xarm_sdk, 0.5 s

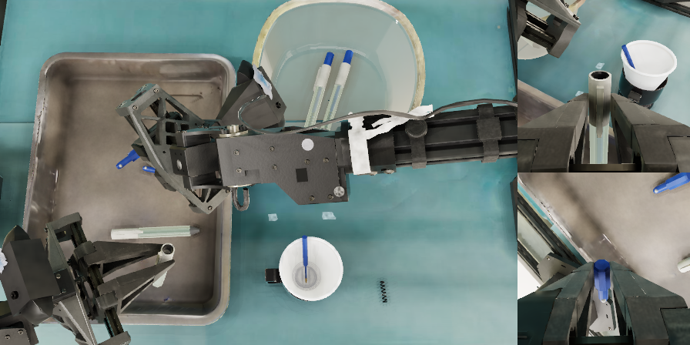R 50 136 155, 29 55 -78, -62 -51 -60, 11. L -86 105 178, 40 -85 -34, -88 -46 11, 14. Camera -157 -4 812, 26 0 -97, 1 -100 0
right.set_servo_cartesian([50.4, 136.1, 155.4, -142.6, 11.0, -41.9])
right.set_gripper_position(134)
left.set_servo_cartesian([-86.0, 105.3, 177.6, 162.8, -69.2, -46.2])
left.set_gripper_position(175)

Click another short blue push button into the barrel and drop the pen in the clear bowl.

right.set_servo_cartesian([14.7, 116.4, 193.1, -133.4, -6.4, -25.0])
right.set_gripper_position(0)
left.set_servo_cartesian([-86.1, 105.3, 177.6, 163.0, -69.2, -46.3])
left.set_gripper_position(0)
